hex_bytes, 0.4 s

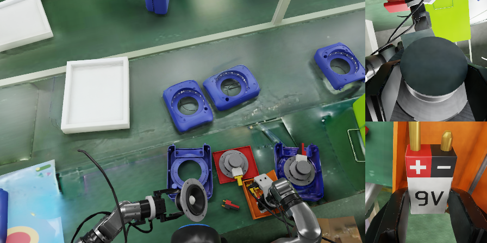R 295 1105 166, -11 99 -12, 91 15 38, 31. L -4 865 143, 91 35 23, -17 -19 97, 52. Camera 1167, 0 91 42, 100 0 0

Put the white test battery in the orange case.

7FB81985D80F8187FEFFF800800800800800800DEC
